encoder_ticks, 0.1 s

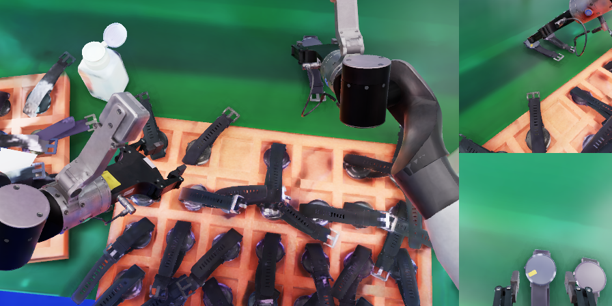R joints 41 19 -48 -70 61 38 -32, 635 -113 65, 72 12 -69, 16 -99 0, 55. L joints 0 56 31 -123 -50 37 5, 391 119 100, 58 -50 -64, -65 -76 0, 45. Camera 155 7 769, 36 2 -93, 8 -100 0
2514,2260,1499,1248,2743,2484,1689,55,2045,2688,2397,651,1485,2468,2108,45

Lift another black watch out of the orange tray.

2513,2262,1501,1247,2744,2485,1688,56,2013,2654,2418,675,1500,2486,2106,46
